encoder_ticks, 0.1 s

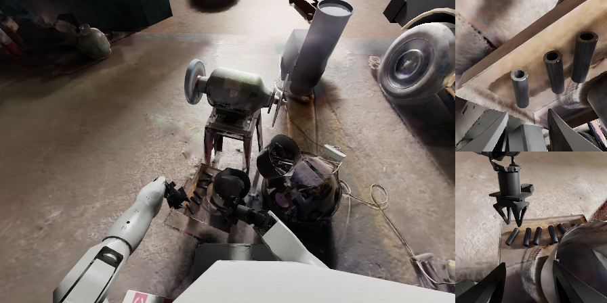R joints 15 -17 36 93 8 -8 25, 332 95 220, 38 78 -49, 90 -44 0, 47. L joints 5 30 -27 -57 111 54 -43, 373 297 45, -18 -39 -91, 60 -77 21, 39. Torso joints -383. Base. Camera 161 59 1048, 47 2 -88, 2 -100 -1
2217,1849,2457,3112,2140,1956,2332,47,2100,2385,1739,1396,3316,2663,1559,39,-383,0,0,2048

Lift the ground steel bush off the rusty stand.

2217,1849,2457,3113,2140,1956,2332,47,2100,2385,1739,1394,3321,2663,1553,39,-386,0,0,2048
